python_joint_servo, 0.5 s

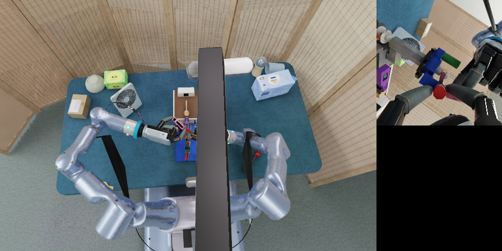R joints 51 -102 18 -50 47 -108 171, 303 2 331, 41 88 -25, -39 42 82, 17, tips 3 78 130, 5 120 136, -7 87 84, -25 86 81, -44 91 80. L joints -43 -77 -62 -66 11 -90 192, 329 41 362, 63 -74 -23, -77 -64 -3, 62, tips -1 54 138, 0 135 146, 11 83 87, 29 84 82, 48 90 80. Camera -38 22 1253, 37 -2 -93, -8 -100 -1
right.servo_j([0.896, -1.773, 0.311, -0.875, 0.821, -1.879, 2.978])
right.gripper.move(0.017)
right.move_thumb(0.003, 0.078, 0.130)
right.move_index(0.005, 0.120, 0.136)
right.move_middle(-0.007, 0.087, 0.084)
right.move_ring(-0.025, 0.086, 0.081)
right.move_little(-0.044, 0.091, 0.080)
left.servo_j([-0.759, -1.340, -1.085, -1.159, 0.184, -1.578, 3.351])
left.gripper.move(0.062)
left.move_thumb(-0.001, 0.054, 0.138)
left.move_index(0.000, 0.135, 0.146)
left.move_middle(0.011, 0.083, 0.087)
left.move_ring(0.029, 0.084, 0.082)
left.move_little(0.048, 0.090, 0.080)

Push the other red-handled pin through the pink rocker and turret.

right.servo_j([0.849, -1.705, 0.296, -0.959, 0.797, -1.895, 2.955])
right.gripper.move(0.023)
left.servo_j([-0.691, -1.295, -1.099, -1.231, 0.173, -1.585, 3.351])
left.gripper.move(0.069)
